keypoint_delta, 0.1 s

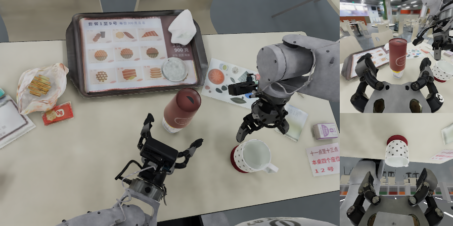R 372 703 168, 13 88 -46, 96 1 29, 120. L 130 640 169, 40 -5 91, 91 -2 -41, 120. Camera 838, 17 94 29, 98 -18 0

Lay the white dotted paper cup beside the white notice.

R501503496499500496508497499 L500492500505499498497498503
